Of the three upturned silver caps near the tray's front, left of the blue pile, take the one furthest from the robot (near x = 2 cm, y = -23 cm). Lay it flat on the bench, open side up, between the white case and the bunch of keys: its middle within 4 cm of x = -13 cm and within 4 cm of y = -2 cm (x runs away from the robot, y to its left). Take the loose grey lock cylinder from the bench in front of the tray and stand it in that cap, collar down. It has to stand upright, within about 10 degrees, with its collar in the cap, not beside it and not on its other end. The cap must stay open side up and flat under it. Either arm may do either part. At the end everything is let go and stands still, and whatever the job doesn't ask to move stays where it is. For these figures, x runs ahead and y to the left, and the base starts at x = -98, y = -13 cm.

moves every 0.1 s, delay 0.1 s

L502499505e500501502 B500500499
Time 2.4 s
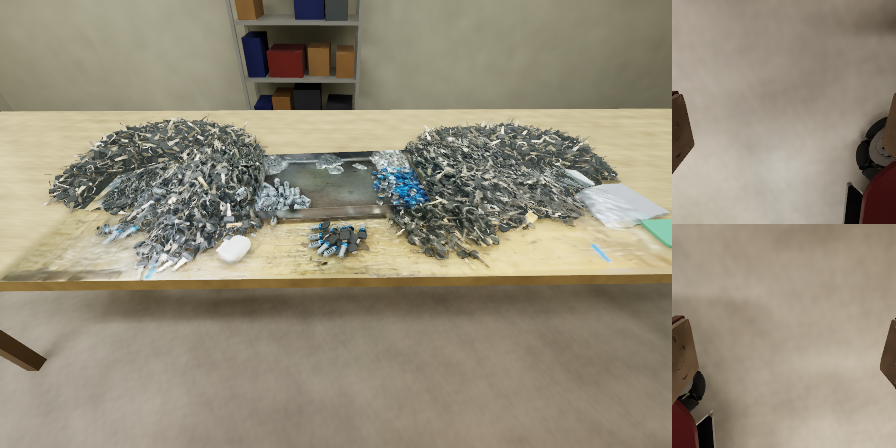C543 R604730229501599514600498504073e609623157 L401733223500599512600500500074e395622156

R498500498 L508493523502498498500e500505511
R498500498 L516486540504495496500e501510520
R498499499 L524479557504493495500e501514530
R498499499 L531470569504493493500e502516541
L537459579505493492500e503516548
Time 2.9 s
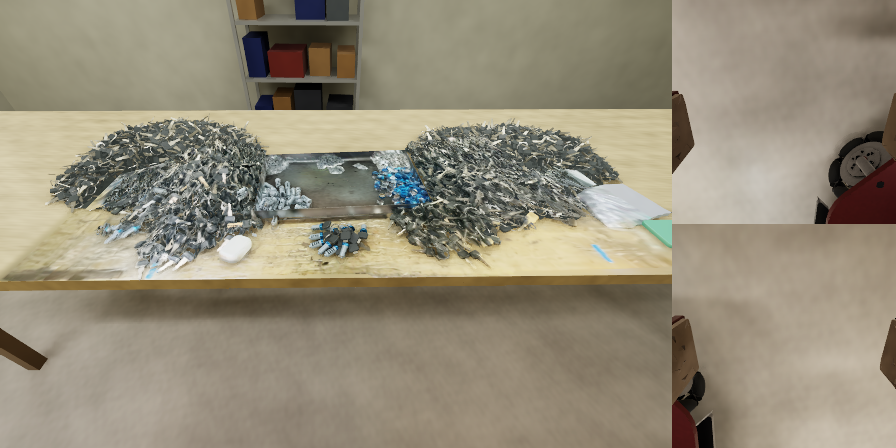C543 R604730229501599514600498504073e609623157 L409727240505599514600494508074e396626165

L543448583506492491500e504515556
L547436583506494490500e505511562
L549425580505496490500e505507570
L549416573504497491500e505501575
L547408564504500493500e506493577
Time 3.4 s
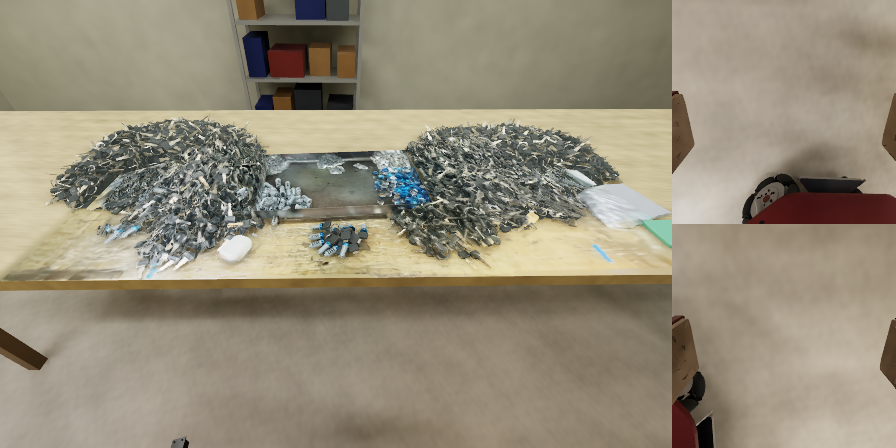C543 R604730229501599514600498504073e609623157 L433695280520595522595476519074e398631196

L542404551504502495500e507486577
L535403538505503498500e506478575
L527405526505504501500e506471572
L519409517506504505500e507465568
L510416509507504508500e506460562
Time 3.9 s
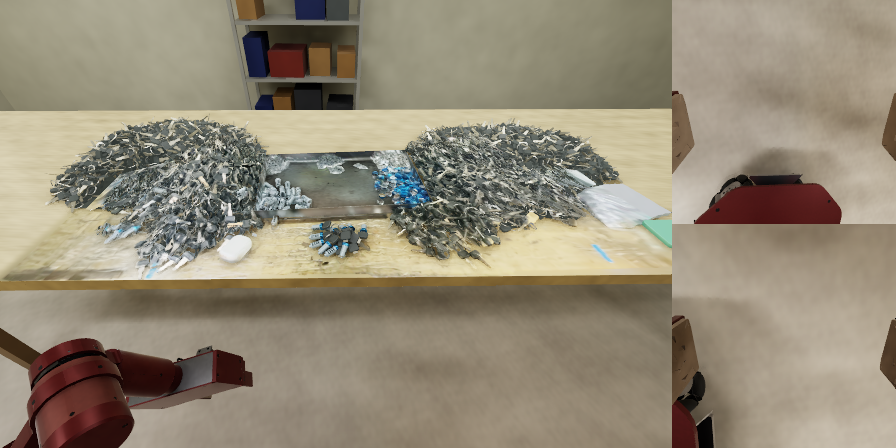C543 R604730229501599514600498504073e609623157 L453641301524593527595472513074e402619238

L502423504508504509500e505457555
L495431501509502511500e505455548
L490439499510501512500e505456541
L487446498510500511500e504458533
L487454499509499510500e504462526
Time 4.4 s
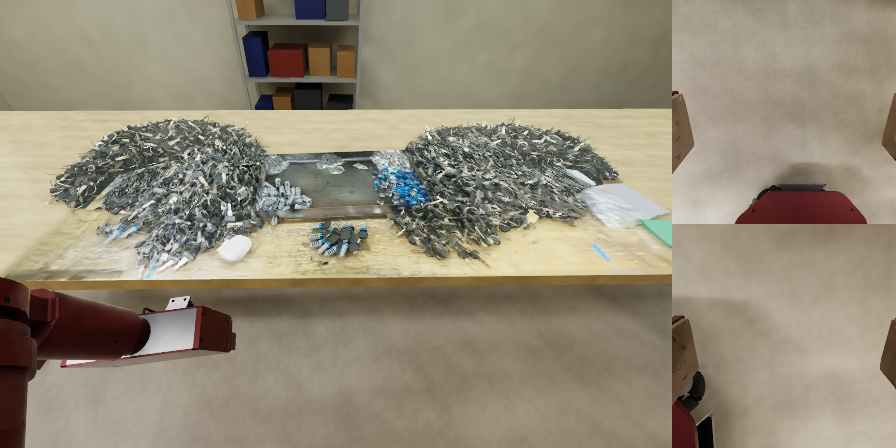C543 R604730229501599514600498504073e609623157 L450606300506592539599490507074e406599262

L488463499508499509500e503469520
L490473499507499506500e501477513
L494484500504500503500e500486507
L498493501e500494503
L499497501
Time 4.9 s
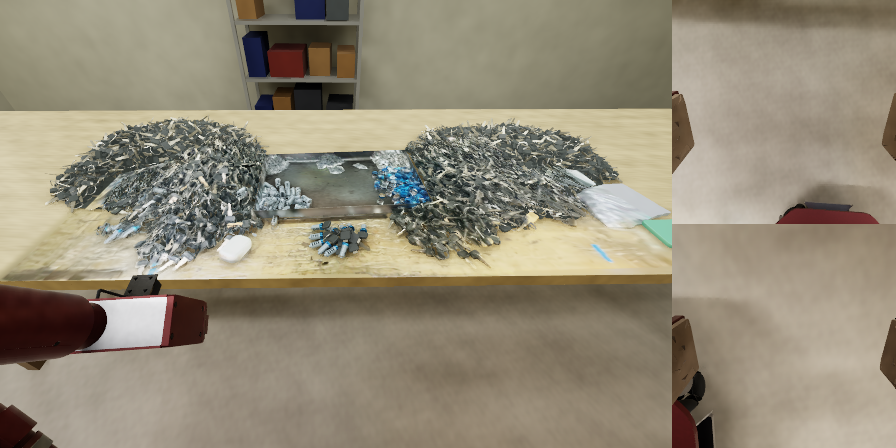C543 R604730229501599514600498504073e609623157 L446595299497588547600500507074e407588269

L500498501
hold
hold
L499499501
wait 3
B503498494
B506497489
B509495484
B511494481
B511493480
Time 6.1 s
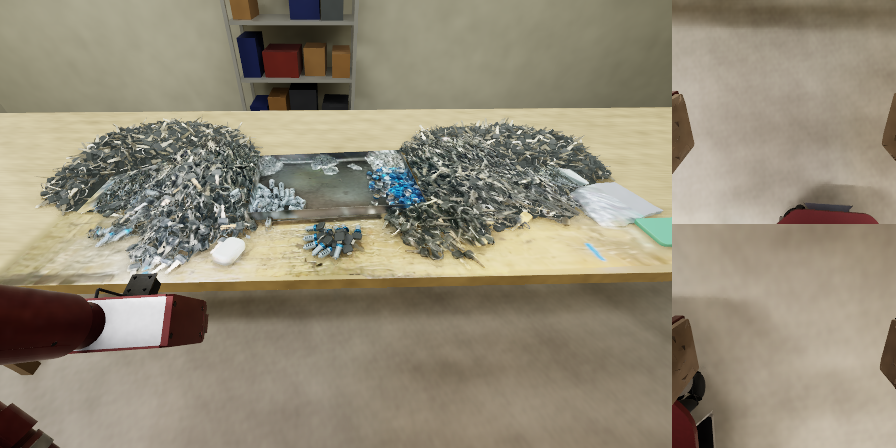C543 R605730229501599514600498503073e609623156 L449595301497588547600500506074e409587271

B511493480
B511493480
B512493480
B512493480
B512493480
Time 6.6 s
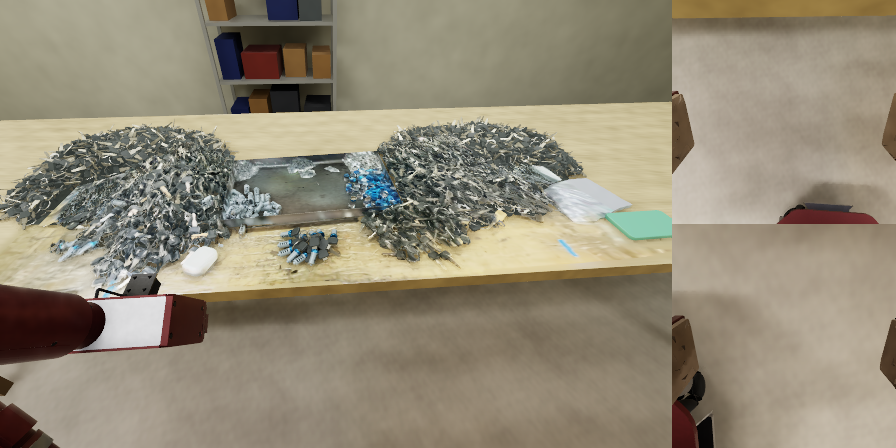C542 R606729231501599514600498504073e611621159 L449593303497588547600500506074e410585273

B511493480
B511493480
B511493480
B512493480
B512493480
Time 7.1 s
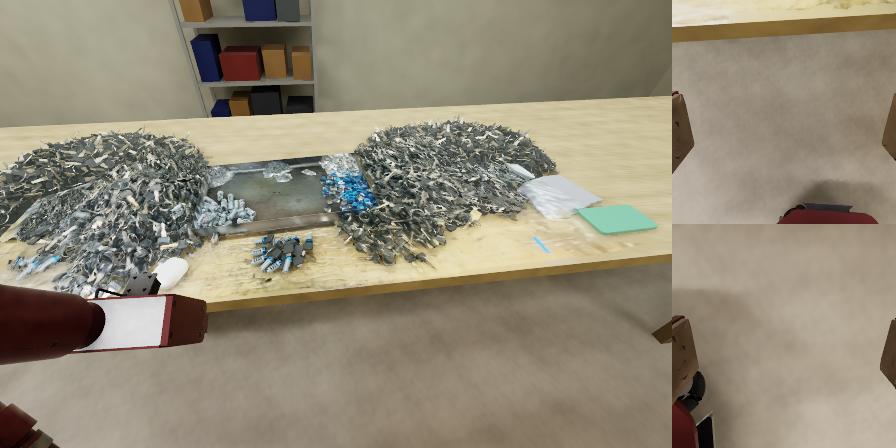C543 R605727227501599514600498503073e608619154 L449591300498588547600500505074e409584270

B512493480
B512493480
B511493480
B511493480
B511494480
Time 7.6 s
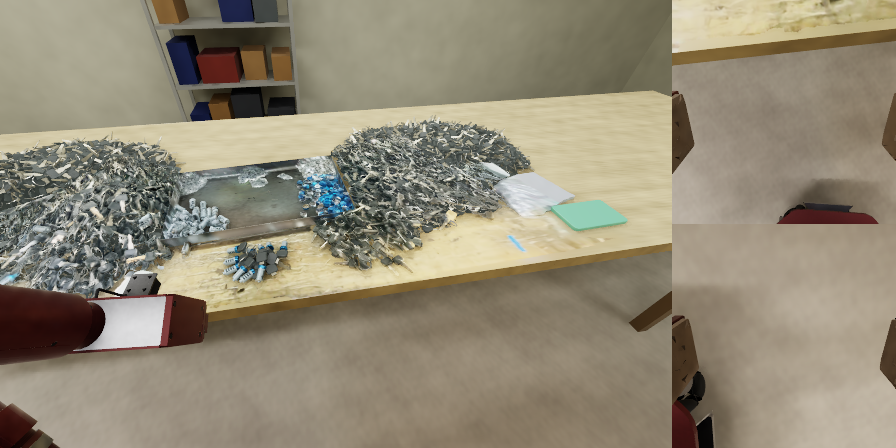C542 R608724230501599514600498503073e611616158 L451588303498588547600500506074e411580273

B512494479
B512494480
B512493480
B512493480
B511493480
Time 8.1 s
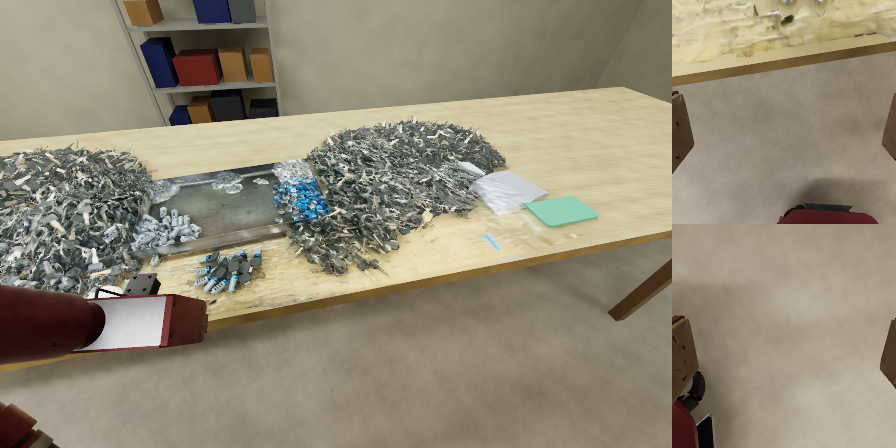C543 R604727226501599514600498503073e608619153 L448591299498588547600500505074e408583270

B511493479
B511493479
B512493479
B509495485
B506497491
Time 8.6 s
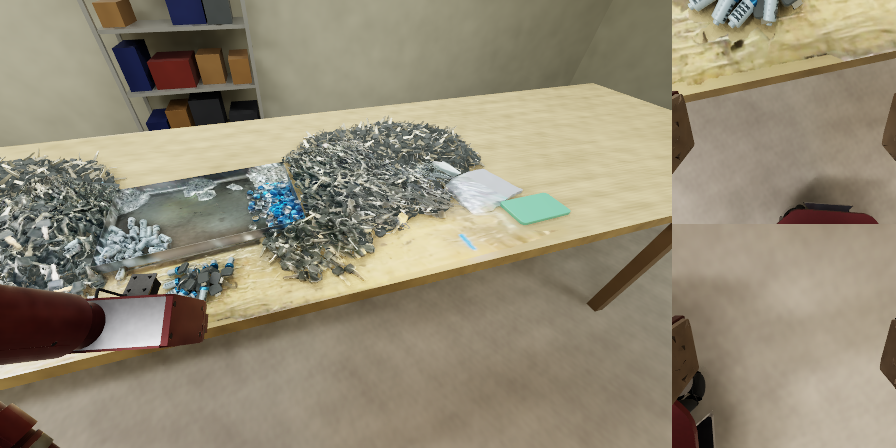C542 R603723225501599514600498503073e607615152 L447587297498588547600500506074e406580266

hold
hold
hold
hold
hold
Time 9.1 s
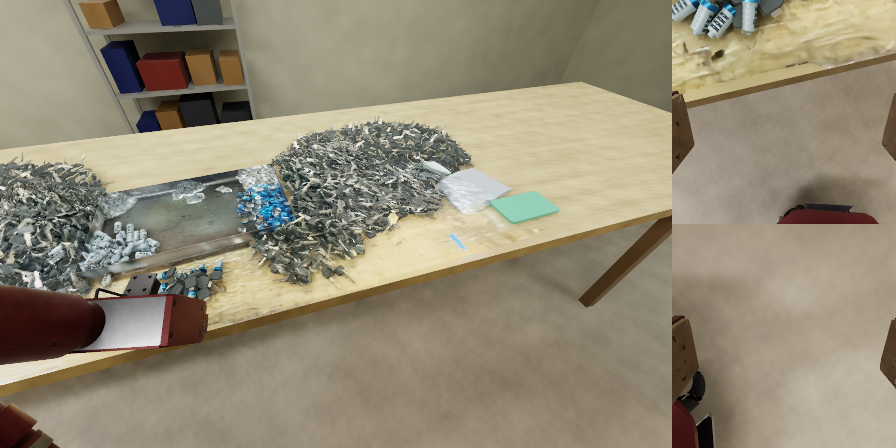C542 R604724228501599514600498505073e608616156 L446588298497588547600500507074e407580268

L502500502e501498501
L506501507499500501500e501496502
L511502514498501502500e502492504
L515504520498502501500e501490505
L517506526497502501500e501488506
L517507532497501501500e502484507
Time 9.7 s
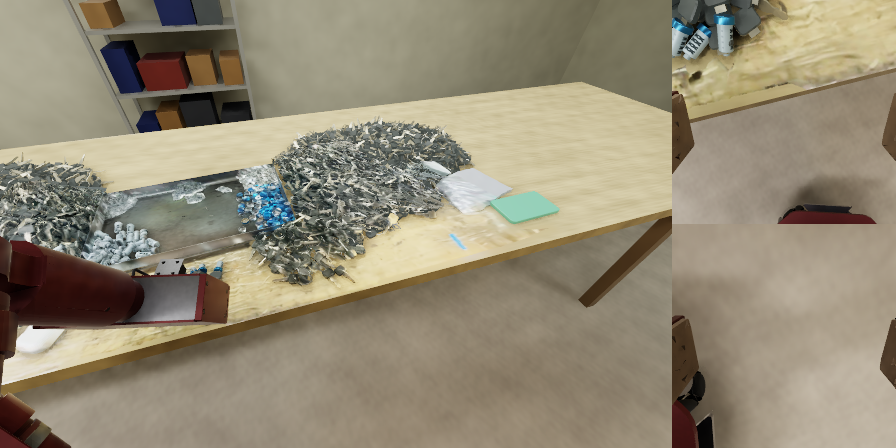C542 R604724228501599514600498505073e608616156 L452590307496590544600502505074e407576270

L516507538498500501500e503482507
L514508543498500501500e503480507
L509507547499499500500e503479507
L504506549500498499500e503479507
L498504551501497499500e503479506
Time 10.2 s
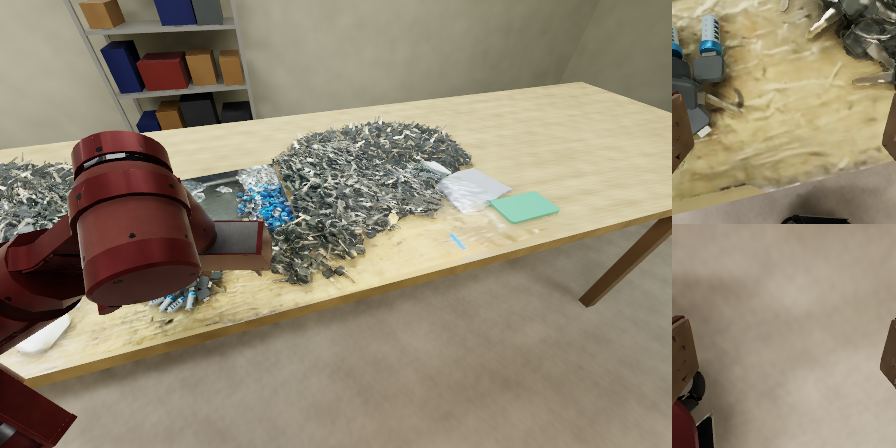C542 R604724228501599514600498505073e608616156 L458594328495591541600502506074e408567273

L492501551502496499500e504479505
L488499549503496499500e504480504
L485497546504496500500e503482504
L483495540504496500500e503484503
L484494533504497499500e501488502
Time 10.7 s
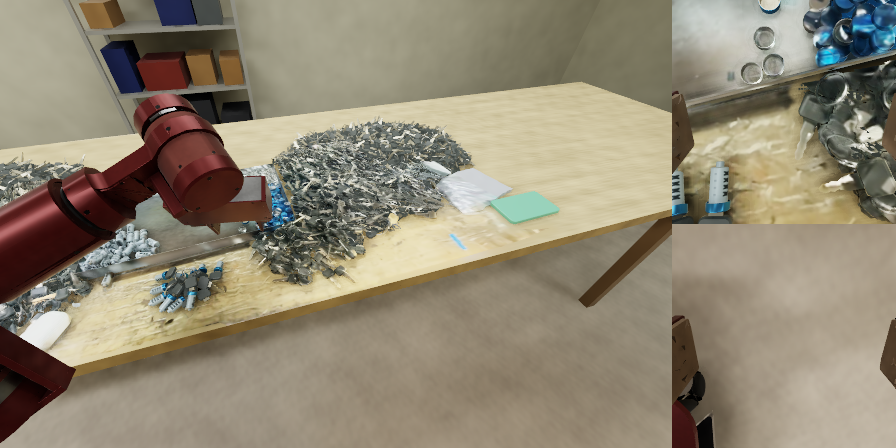C542 R604724228501599514600498505073e608616156 L451595357493589546599501514074e409557276

L487495523503498500500e500491501
L492497513e501495501
L498498505e500499500
hold
hold
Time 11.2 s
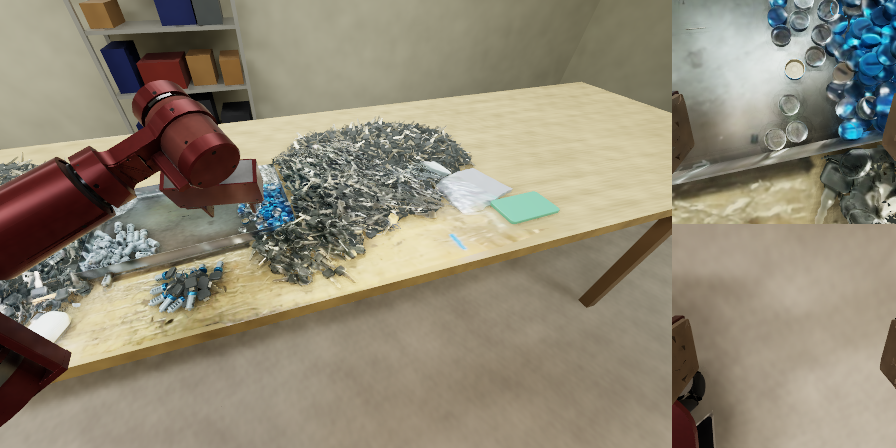C542 R604724228501599514600498505073e608616156 L447593363492587548599501516074e410554276

hold
hold
L499506503501500500460
L499511505501500500460
L499513505500500500478
L500512505500500500488
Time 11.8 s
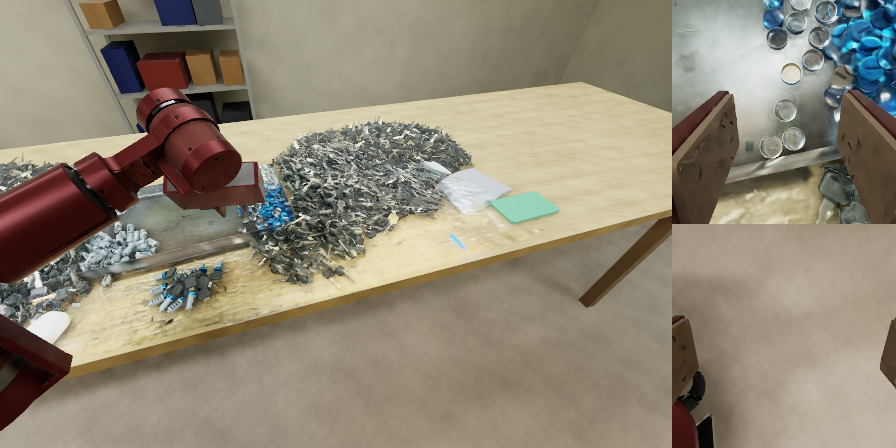C542 R604724228501599514600498505073e608616156 L447596365492587549599500516029e411555276

L500511505
L500509505
L500508504
L500508502
L500508502
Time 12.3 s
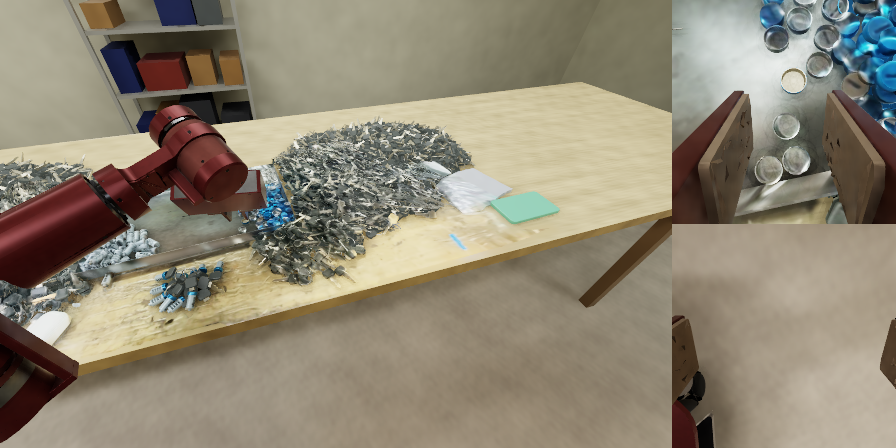C542 R604724228501599514600498505073e608616156 L447601367492587549599500516026e412556276

L500507502
L500506501
L500506501e498497501
L500505501e498497501
L499504501
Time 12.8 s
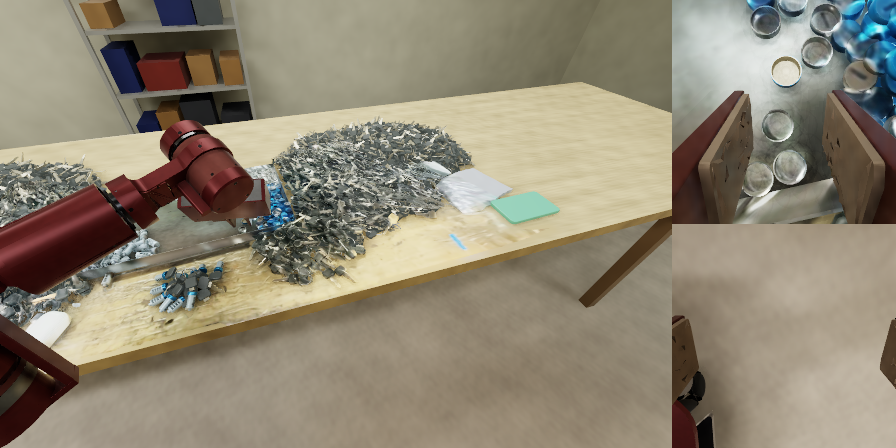C542 R604724228501599514600498505073e608616156 L448605368492587549599501515025e413557276

L500504501
L499504501
L499504501
L500503501
L500502500
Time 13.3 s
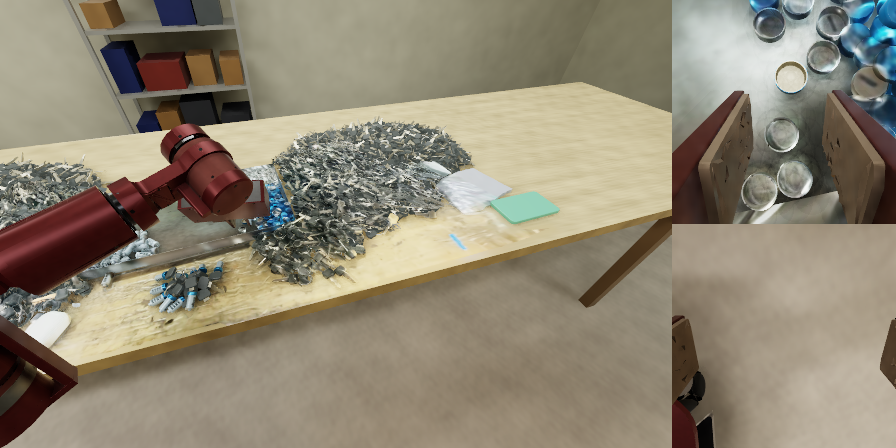C542 R604724228501599514600498505073e608616156 L447606369492587549599500515025e412557275

L500503500
L500503500
L500502500
L500502501
L500503501
